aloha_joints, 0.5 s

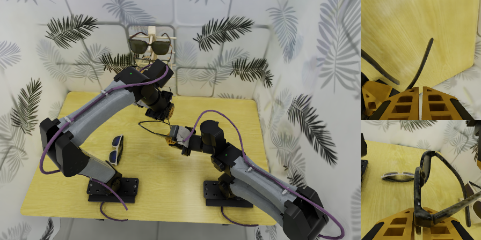R joints 42 38 14 6 -30 -25, 145 9 176, 28 92 -27, 94 -22 26, 4. L joints -39 82 81 -69 10 -106, 221 10 224, 15 -35 -92, 88 -37 28, 0. Camera -195 -49 871, 52 2 -86, 4 -100 0
[-0.687, 1.430, 1.420, -1.209, 0.182, -1.853, 0.00, 0.728, 0.671, 0.246, 0.104, -0.516, -0.437, 0.05]

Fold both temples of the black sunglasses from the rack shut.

[-0.669, 1.361, 1.308, -1.230, 0.106, -1.825, 0.00, 0.728, 0.671, 0.246, 0.104, -0.519, -0.437, 0.00]
